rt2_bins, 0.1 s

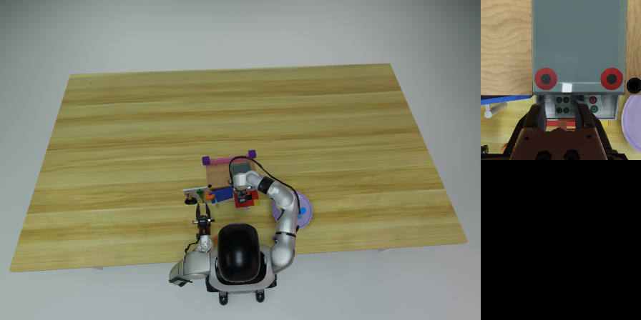R 330 -11 209, 25 3 -97, 11 -99 0, 27. L 279 160 128, 99 10 8, -10 100 0, 26. Camera -110 -7 1299, 46 -1 -89, -4 -100 -1

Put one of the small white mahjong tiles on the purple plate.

0 128 128 128 128 128 128 228 128 128 128 128 128 128 170
